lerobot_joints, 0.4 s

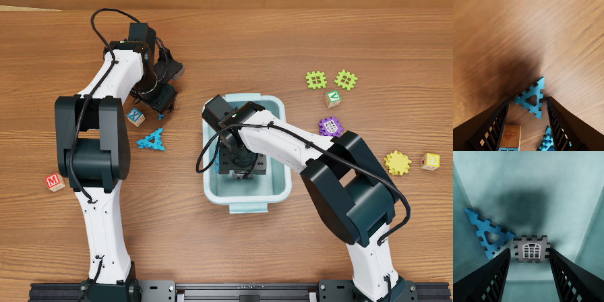R joints 42 122 83 -52 -1 42, 288 5 18, -3 0 -100, -2 -100 0, 56. L joints -3 134 102 -52 5 31, 466 209 15, 10 -10 -99, -56 -83 2, 56. Camera 13 33 896, 34 1 -94, 0 -100 -1
{"right_j1.pos": 41.8, "right_j2.pos": 121.9, "right_j3.pos": 83.0, "right_j4.pos": -52.1, "right_j5.pos": -0.9, "right_j6.pos": 42.2, "right_grip.pos": 57, "left_j1.pos": -2.5, "left_j2.pos": 134.3, "left_j3.pos": 101.8, "left_j4.pos": -51.5, "left_j5.pos": 4.8, "left_j6.pos": 30.7, "left_grip.pos": 57}

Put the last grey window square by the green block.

{"right_j1.pos": 41.7, "right_j2.pos": 122.2, "right_j3.pos": 83.2, "right_j4.pos": -52.2, "right_j5.pos": -0.1, "right_j6.pos": 42.5, "right_grip.pos": 56, "left_j1.pos": -2.5, "left_j2.pos": 134.3, "left_j3.pos": 101.7, "left_j4.pos": -51.4, "left_j5.pos": 4.8, "left_j6.pos": 30.7, "left_grip.pos": 57}
